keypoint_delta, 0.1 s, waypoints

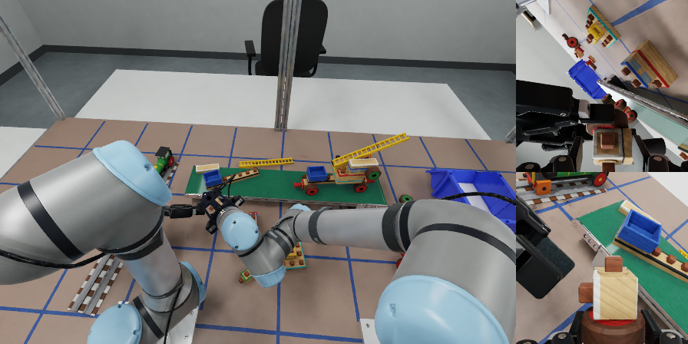R -110 734 497, -25 71 66, 70 -34 63, 51. L -174 722 487, 97 19 15, -25 71 66, 48. Camera 897, 1 74 67, 100 -1 0

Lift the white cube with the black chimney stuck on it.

R501500501526486523470514473 L489498499501497497500504503
